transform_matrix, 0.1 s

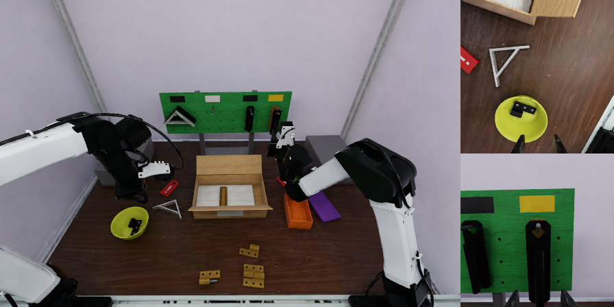R 501 -179 222, 97 2 23, 3 -100 -2, 36. L 228 243 189, 8 -17 -98, -95 -32 -2, 24. Camera -162 2 664, 77 0 -63, 0 -100 0
right matrix: -0.227 0.029 0.973 0.501 -0.024 -0.999 0.025 -0.179 0.974 -0.017 0.227 0.222; gripper: 0.036
left matrix: 0.314 -0.946 0.079 0.228 -0.932 -0.323 -0.166 0.243 0.182 -0.022 -0.983 0.189; gripper: 0.024

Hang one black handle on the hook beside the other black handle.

right matrix: -0.220 0.030 0.975 0.514 -0.017 -0.999 0.027 -0.179 0.975 -0.011 0.220 0.227
